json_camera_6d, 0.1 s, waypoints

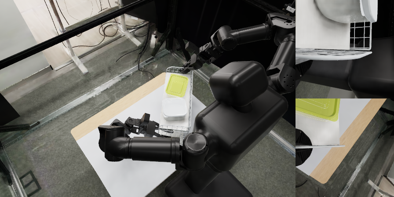R 210 -168 1302, -58 38 72, 16 -82 55, 4. L 125 197 1158, 96 26 13, -15 82 -56, 29. Camera 1208, 0 -56 -83
{"right": {"position": [0.210, -0.168, 1.302], "rotation": [-0.800, -0.438, -0.410, 0.162, -0.816, 0.555], "gripper": 0.004}, "left": {"position": [0.125, 0.197, 1.158], "rotation": [0.254, -0.511, -0.821, -0.147, 0.819, -0.555], "gripper": 0.029}}

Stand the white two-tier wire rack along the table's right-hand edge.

{"right": {"position": [0.210, -0.168, 1.302], "rotation": [-0.805, -0.436, -0.403, 0.161, -0.814, 0.559], "gripper": 0.000}, "left": {"position": [0.130, 0.200, 1.158], "rotation": [0.262, -0.511, -0.819, -0.159, 0.814, -0.559], "gripper": 0.026}}
